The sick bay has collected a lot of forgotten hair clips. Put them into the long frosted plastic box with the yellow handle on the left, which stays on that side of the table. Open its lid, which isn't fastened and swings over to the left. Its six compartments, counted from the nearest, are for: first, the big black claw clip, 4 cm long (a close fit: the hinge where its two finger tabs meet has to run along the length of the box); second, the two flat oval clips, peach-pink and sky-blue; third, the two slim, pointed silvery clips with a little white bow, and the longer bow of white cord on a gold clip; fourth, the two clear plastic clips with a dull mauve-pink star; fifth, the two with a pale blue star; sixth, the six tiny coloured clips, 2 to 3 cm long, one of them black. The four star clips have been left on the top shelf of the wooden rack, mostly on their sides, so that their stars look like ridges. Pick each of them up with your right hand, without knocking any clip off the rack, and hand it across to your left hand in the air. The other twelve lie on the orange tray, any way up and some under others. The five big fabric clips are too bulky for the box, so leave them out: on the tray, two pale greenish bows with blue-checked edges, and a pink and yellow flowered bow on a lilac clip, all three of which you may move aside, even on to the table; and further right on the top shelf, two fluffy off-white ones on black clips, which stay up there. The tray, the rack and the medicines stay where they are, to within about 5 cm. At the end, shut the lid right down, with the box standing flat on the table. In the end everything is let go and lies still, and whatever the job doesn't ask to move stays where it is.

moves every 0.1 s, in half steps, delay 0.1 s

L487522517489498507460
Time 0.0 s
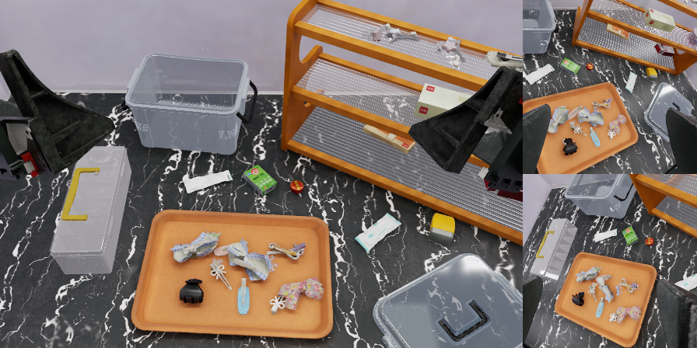C550 R551595348458523588583549527093 L456587342556518581579458455093

L475544532479496514460
L471550536475496516460
L466556545472496520473
L465552541474498522478
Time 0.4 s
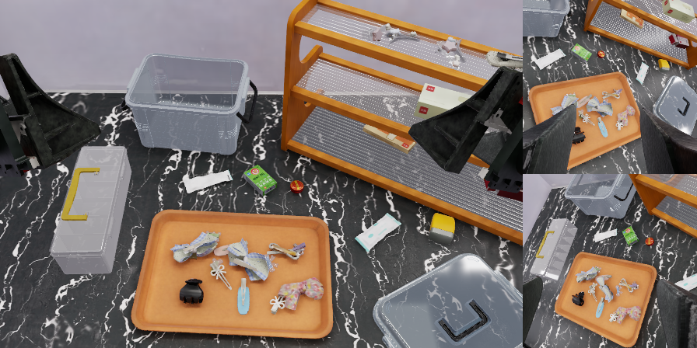C550 R551595348458523588583549527093 L453594347551531580583457464045

L470536530480500522489
L467540533480500522500
L463542533478500524500
L461534533482498522500
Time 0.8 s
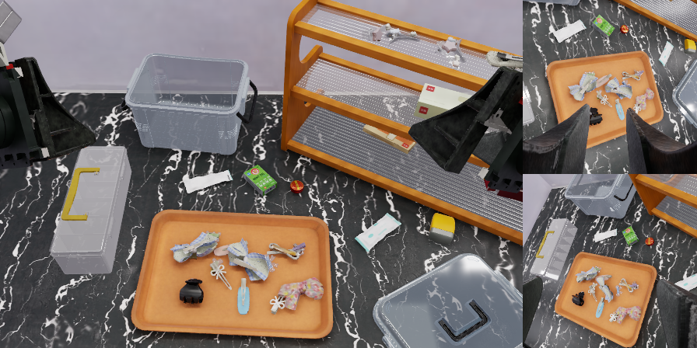C550 R551596348458523588583549527093 L449605354546550573587459473028

L457542540478496524500
L453550540476496526500
L457538536480496526500
L453544540478496526500
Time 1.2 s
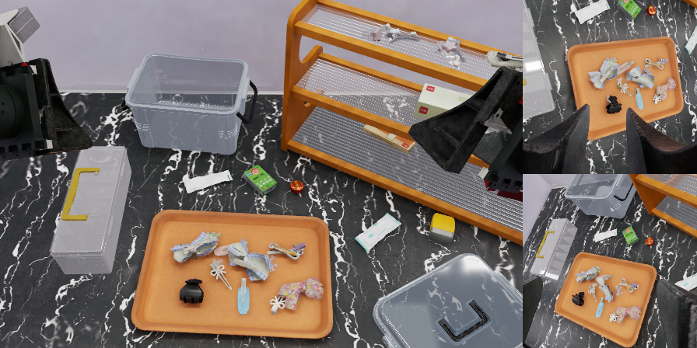C550 R551596348458523588583549527093 L444613359541562567591463479028

L451548540474494526500
L455538536478496524500
L451546540476494526500
L449550538474494526500
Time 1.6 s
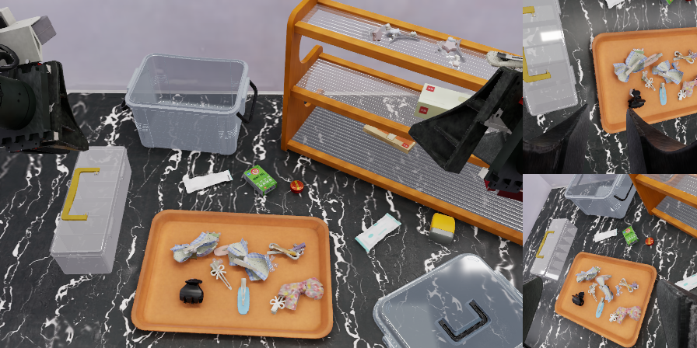C550 R551596348458523588583549527093 L439622365532575558594470486028

L453538536478496524500
L449544538474494526500
L447550538472494526500
L450542532476496524500
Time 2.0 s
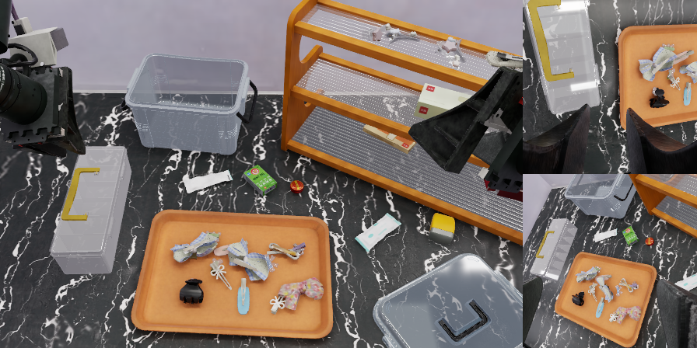C550 R551596348458523588583549527093 L433631373521586546598479494028

L449548534472496524500
L446552532470494527500
L454536528476496522500
L454548526474496522500
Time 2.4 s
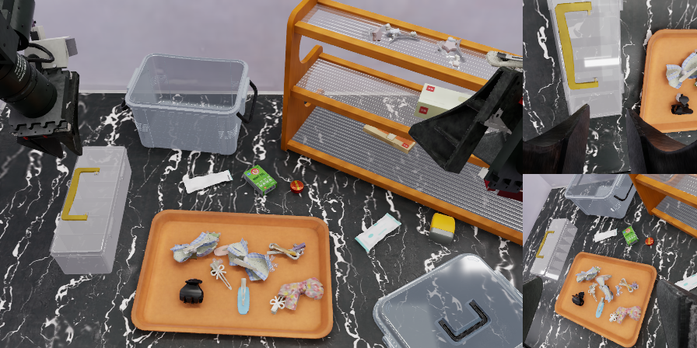C550 R551596348458523588583549527093 L429639379513593535599487498028

L455552518474496520500
L457542519478496520500
L463548511481498516500
L470542502487500513500
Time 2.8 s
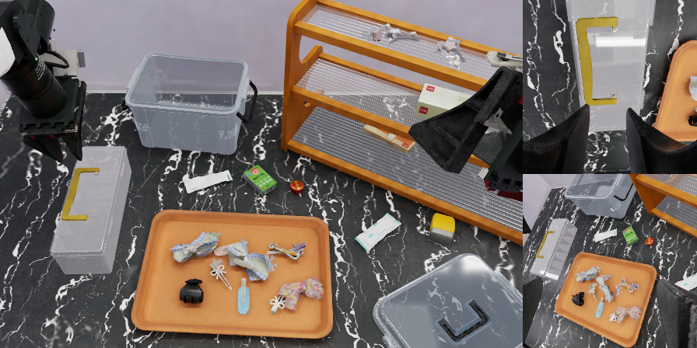C550 R551596348458523588583549527093 L425649384504597523600495502028

L474534498493500509500
L478528500495500508500
L480532500496500506500
L482530501496500506500
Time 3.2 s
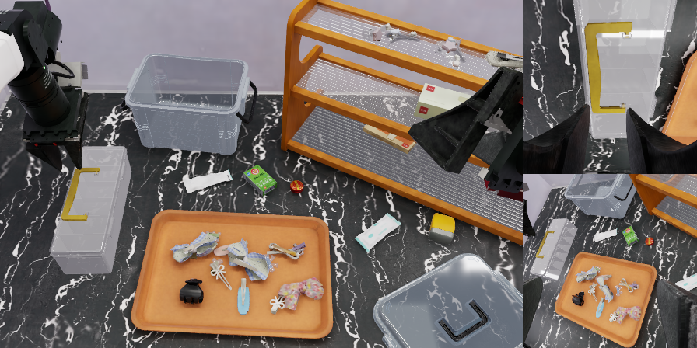C550 R551596348458523588583549527093 L423653384502598520600498502028

L484530499
L486526501
L486526503
L486526501
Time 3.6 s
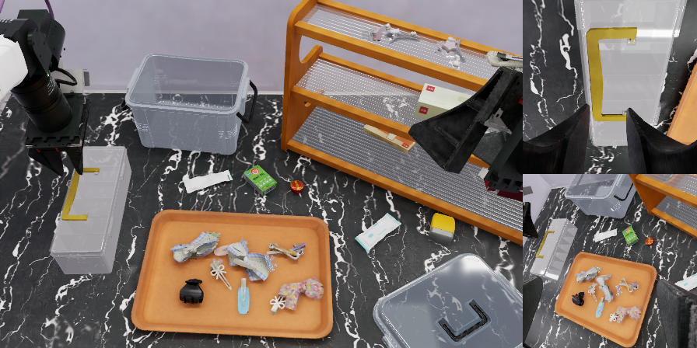C550 R551596348458523588583549527093 L423656384501598520600498503028

L486522501
L486516501
L486510499
L488506499
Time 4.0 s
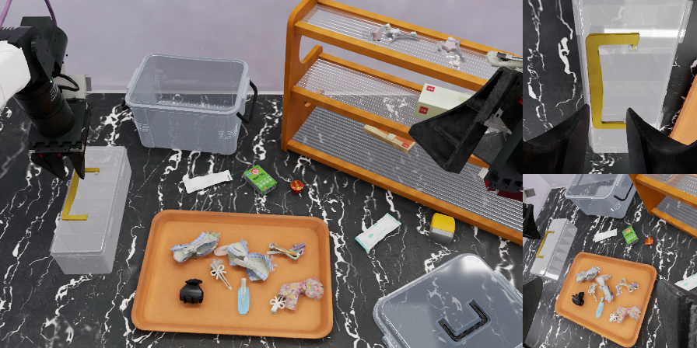C550 R551596348458523588583549527093 L423658384501598520600498503028

L488506499
L488506497
L488506497
L490506497
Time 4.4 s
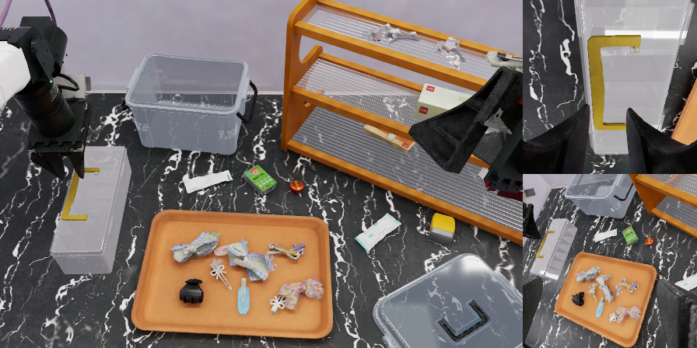C550 R551596348458523588583549527093 L422658384500598520600499503028

L494506496
L498504498
hold
hold
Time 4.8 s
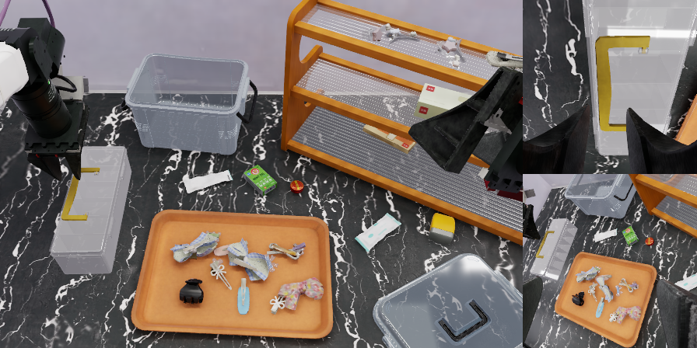C550 R551596348458523588583549527093 L421659384499598519600500502028

hold
hold
hold
hold
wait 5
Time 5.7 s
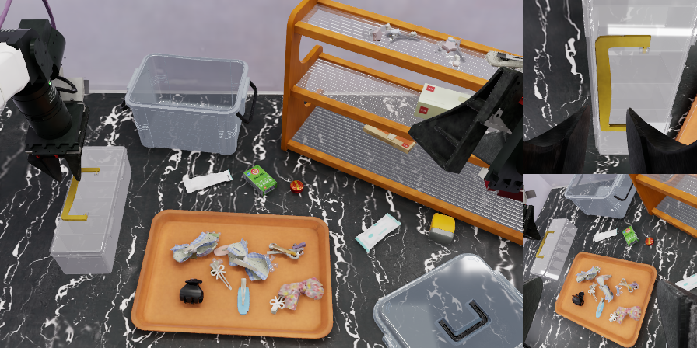C550 R551596348458523588583549527093 L421659384499598518600500502028

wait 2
L498506498
L496514494
L493524493
L491528491504500498500
L492516497506500498500
L492506505510500499500
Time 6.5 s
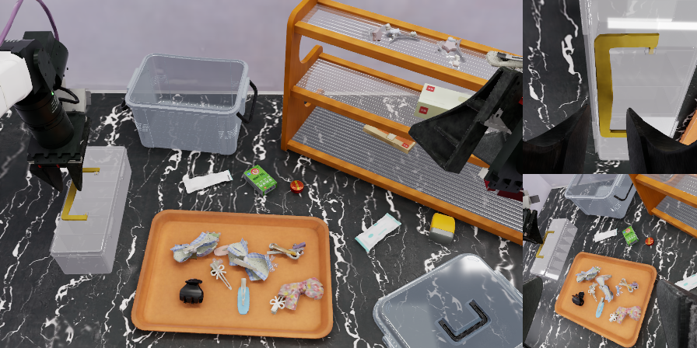C550 R551596348458523588583549527093 L420665381499599514600500503028

L497498510512500499500
L499500508512500499500
L498498504510500499500
L498498504510500499500
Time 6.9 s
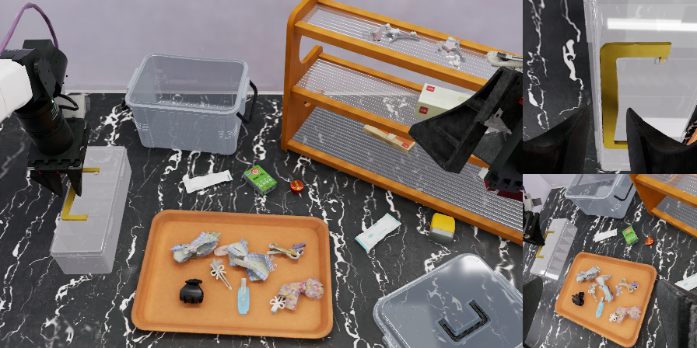C550 R551596348458523588583549527093 L420667381499599516600500503028

L498504504508500499500
L498504504506500500500
L498502504506500500500
L498502504506502500471
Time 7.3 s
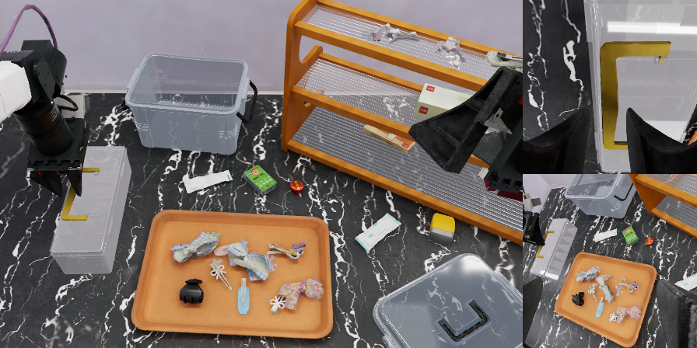C550 R551596348458523588583549527093 L420667381499599517600500503028

L498502504506500500471
L498504504506500500481
L498504502504500500488
L498502502504500500488
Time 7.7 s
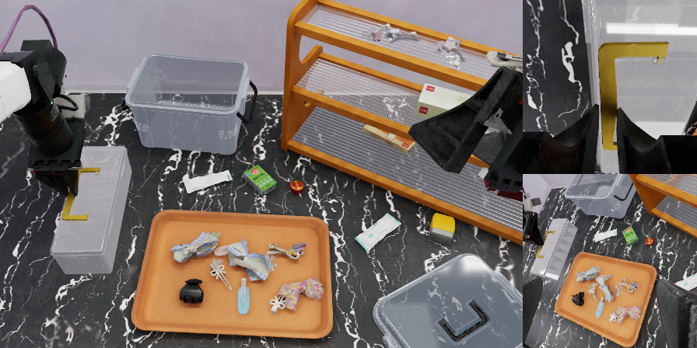C550 R551596348458523588583549527093 L420667382500598518600500502013

L498504502502500500488
L498504502
L498504502
L498502502
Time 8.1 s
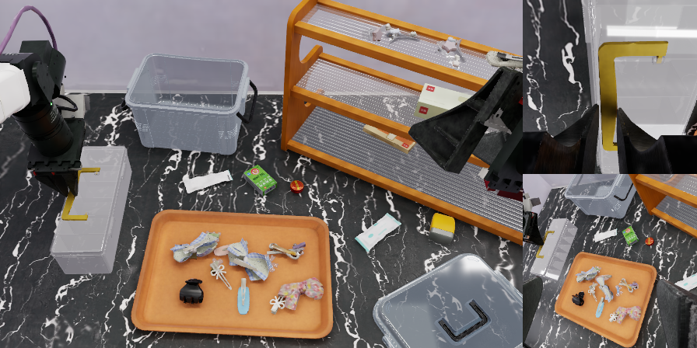C550 R551596348458523588583549527093 L420667382500598519600500502013

L498502502
L498502502
hold
L498502502
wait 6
L496486502
L490470501500502500490
L486456501500504498490
L482442499
L482436495499506492490
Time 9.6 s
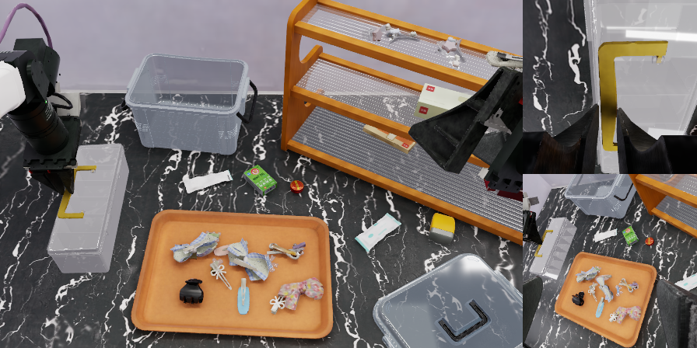C550 R551596348458523588583549527093 L417664383500598520600500503013

L485436491499508488490
L485442489499508482490
L487448489498510476490
L489456489496510470490
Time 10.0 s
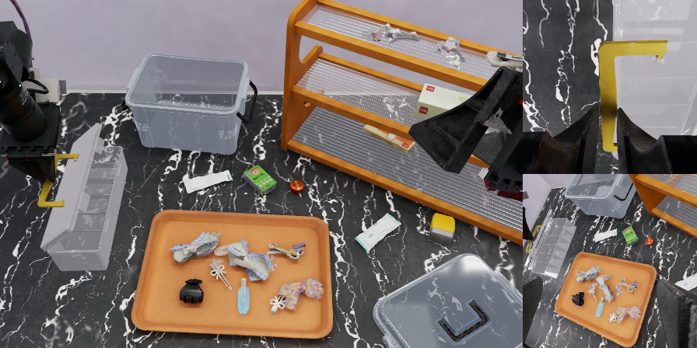C550 R551596348458523588583549527093 L411658383503598521600496502013

L489462489495512464490
L491472487495512462490
L493480483497512460490
L496488480497510458490
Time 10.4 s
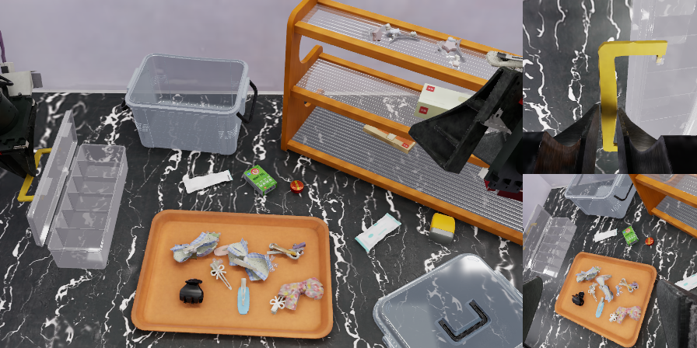C550 R551596348458523588583549527093 L404657384514597521599486501013

L498494480496510454490
L505502484496508456490
L509510483497508458490
L515514483497506462490
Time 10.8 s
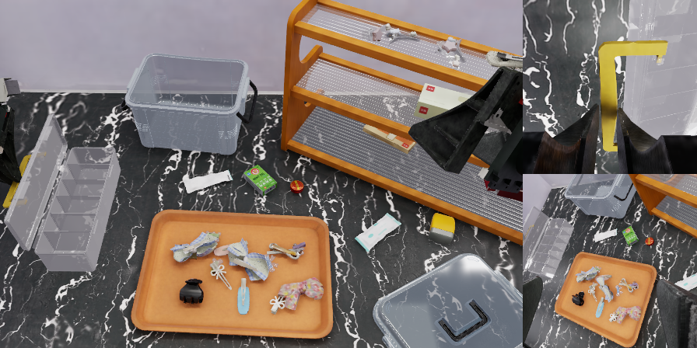C550 R551596348458523588583549527093 L397661383530593521595469500013

L517522485497508462490
L527514486496508470490
L533502487496508474490
L539488489496508480490
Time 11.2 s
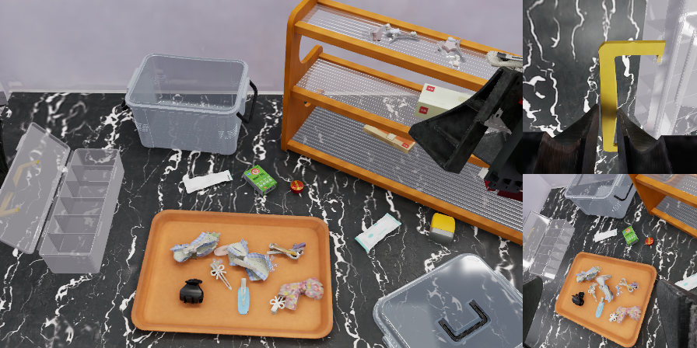C550 R551596348458523588583549527093 L394667382538590520592461499013

L541478489497506482490
L541478489497506484514
L541478489495504484508
L535478489495504486507
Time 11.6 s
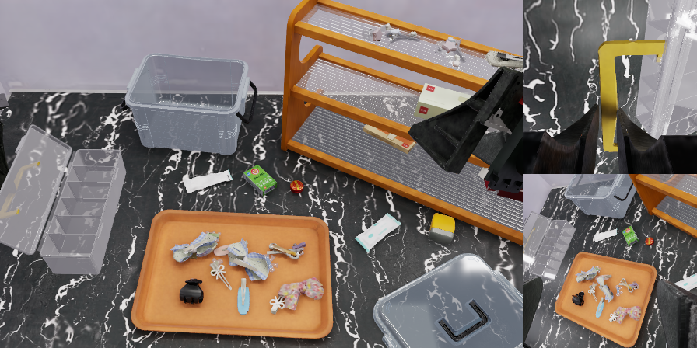C550 R551596348458523588583549527093 L396666382541589520591459498023

L527482492495502490500
L520486494498502494500
L510492497
L502496500
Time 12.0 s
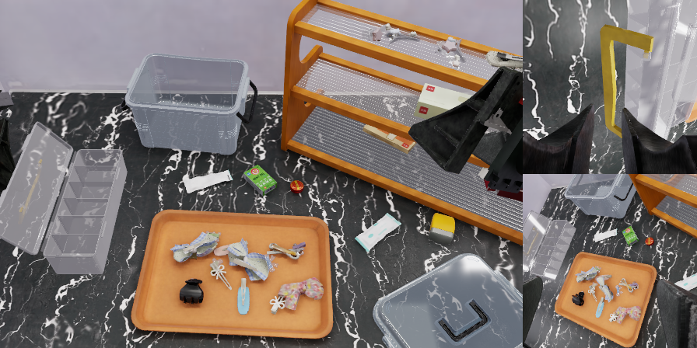C550 R551596348458523588583549527093 L399664381546587518589454498021

L496498500
L494498502
L494500502
L494500502
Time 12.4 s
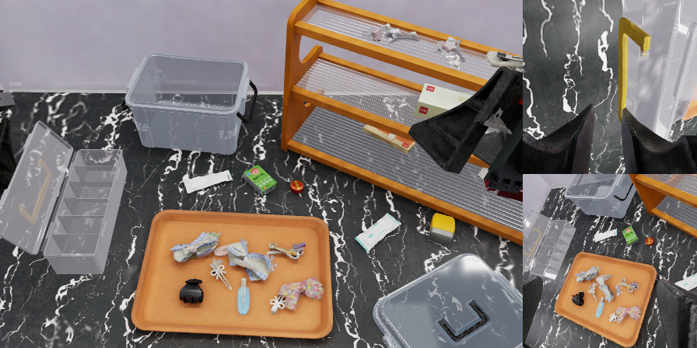C550 R551596348458523588583549527093 L400664381546587518588453498021

L484502503
L474506502500500506500
L466520501501500510500
L464538497497500512500
L459554491495500516500
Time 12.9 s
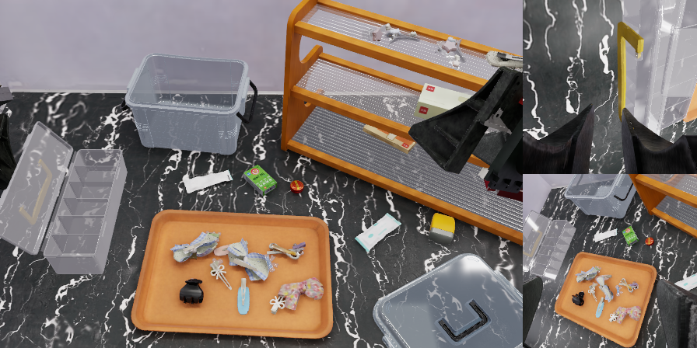C550 R551596348458523588583549527093 L399663382545587520589455496021

L453564490494498521500
L449568488494498527500
L447562490494498531500
L439538493495498539500
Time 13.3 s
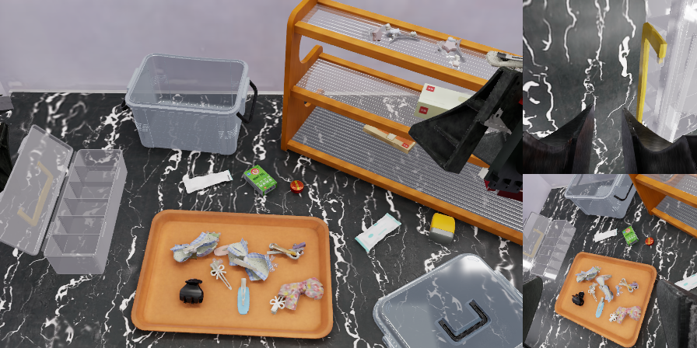C550 R551596348458523588583549527093 L395670381539590518592461497021

L433514495498498544500
L437460495498498550500
L447414494498498554500
L455374496500498554500
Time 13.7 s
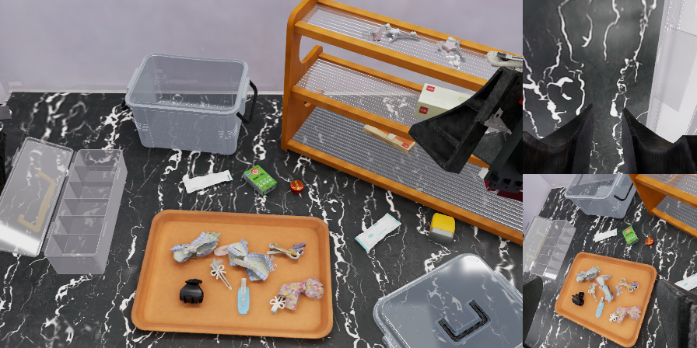C550 R551596348458523588583549527093 L389672381526595516597474498021

L468348497504498552500
L479382488501496538500
L482430475496494524500
L484474471491492515500
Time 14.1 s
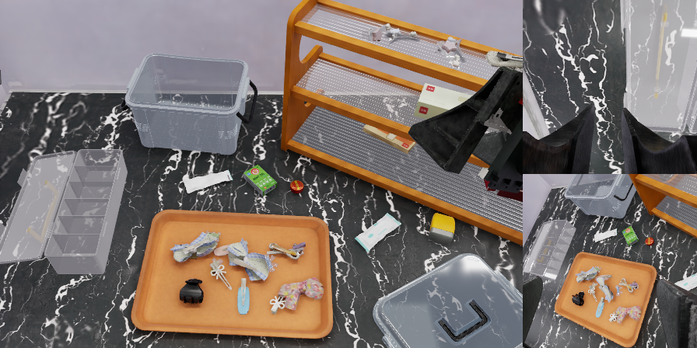C550 R551596348458523588583549527093 L386654384507598520600494494021

L484494477491492511500
L485492485495492510500
L483492489497492510500
L485492493499494508500
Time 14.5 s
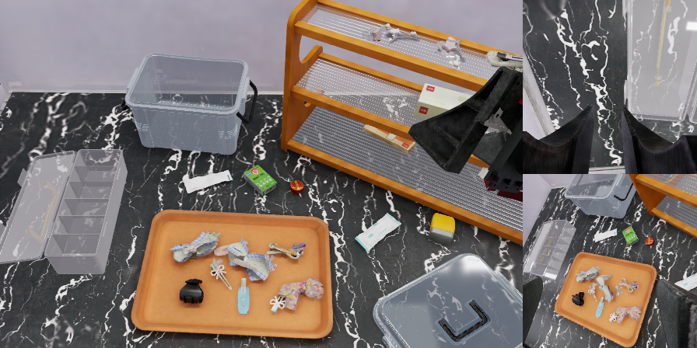C550 R551596348458523588583549527093 L386653381504599516600497495021

L492492497500496506500
L496492498
L498492500
L500494500
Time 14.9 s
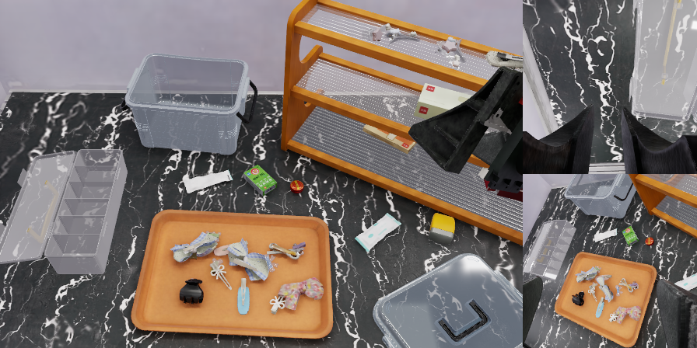C550 R551596348458523588583549527093 L385652381501599515600499497021

L500494502
hold
hold
L500504502
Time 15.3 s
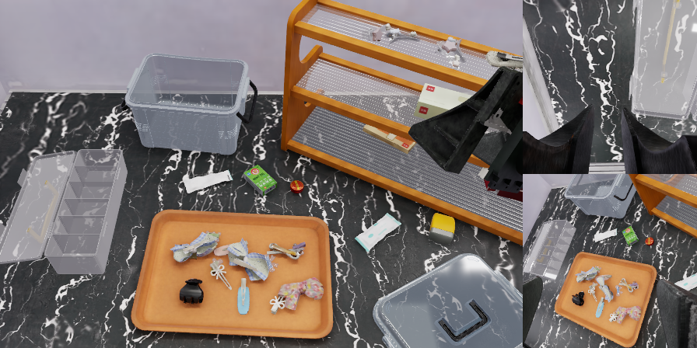C550 R551596348458523588583549527093 L385651381501599517600500497021

L500504502
L500504502
L500504500
L500504500
L500504500
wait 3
